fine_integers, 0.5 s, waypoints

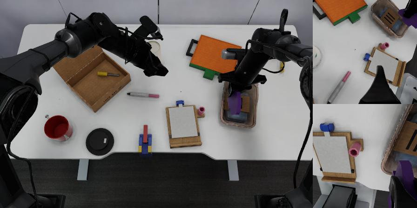R 352 -236 145, -18 14 -97, 5 -99 -15, 12. L 379 0 258, 4 -65 -76, -83 -45 34, 46. Camera 10 -2 857, 39 2 -92, 1 -100 -1
35186,-23649,14526,-29804,-921,2594,1183,37905,-6,25802,22095,-11493,4755,4612

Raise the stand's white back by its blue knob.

33256,-26873,12676,-30869,-1485,4221,0,37701,-1246,21744,21375,-16269,4847,4562
